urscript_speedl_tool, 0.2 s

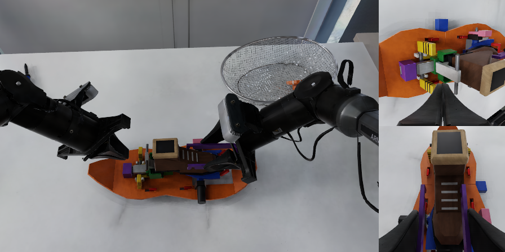R 39 526 289, -75 65 -8, -8 3 100, 49. L -127 514 286, 58 81 5, 81 -58 4, 0. Camera 643, 0 83 56, 100 0 0

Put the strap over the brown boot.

speedl(in_tool([0.004, -0.007, 0.002, 0.01, 0.00, -0.01]), a=5) # right
rq_move(235) # right
speedl(in_tool([0.000, 0.000, 0.000, 0.00, 0.00, 0.00]), a=5) # left
rq_move(255) # left
